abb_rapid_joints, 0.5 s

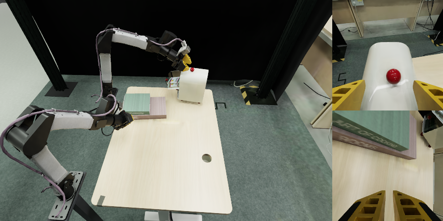R joints 63 91 46 3 11 -52, 213 50 100, 49 57 -66, 74 13 66, 8. L joints 14 100 79 -10 22 12, 514 373 245, 87 -16 -46, -19 -98 -1, 62. Camera 444 -575 836, -5 69 -72, 100 6 0
T_ROB_R: MoveAbsJ [63.3,91.0,45.7,3.4,10.7,-52.1], vmax, fine, tool0;
T_ROB_R: g_MoveTo 8.4;
T_ROB_L: MoveAbsJ [13.7,99.9,79.4,-9.7,21.9,12.0], vmax, fine, tool0;
T_ROB_L: g_MoveTo 62.4;

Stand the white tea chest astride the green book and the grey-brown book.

T_ROB_R: g_MoveTo 8.8;
T_ROB_L: MoveAbsJ [12.2,104.2,80.4,-7.0,20.5,10.8], vmax, fine, tool0;
T_ROB_L: g_MoveTo 62.0;
